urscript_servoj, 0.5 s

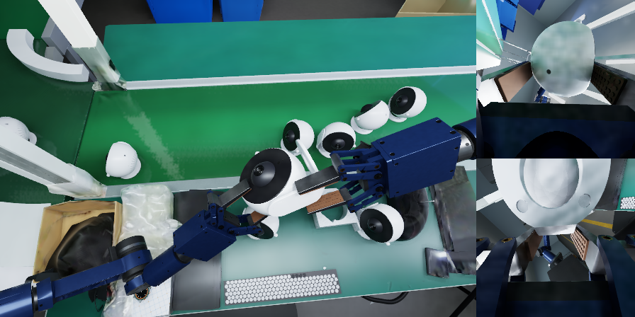R joints 8 33 -77 -6 -69 -148, 453 -110 440, -22 90 -38, -36 -43 -83, 44. L joints 31 72 -71 102 65 67, 473 -50 382, 43 -75 50, 22 62 75, 74. Camera 367 1 780, 40 -2 -92, -3 -100 1
servoj([0.1331, 0.5836, -1.3381, -0.1009, -1.2074, -2.5751]) # right
rq_move(106) # right
servoj([0.5439, 1.2513, -1.2373, 1.7722, 1.1316, 1.1764]) # left
rq_move(5) # left

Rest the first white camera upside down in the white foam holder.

servoj([0.1319, 0.5836, -1.3405, -0.1012, -1.2083, -2.5790]) # right
rq_move(255) # right
servoj([0.6985, 1.1315, -1.3219, 1.8962, 1.2323, 1.1576]) # left
rq_move(0) # left
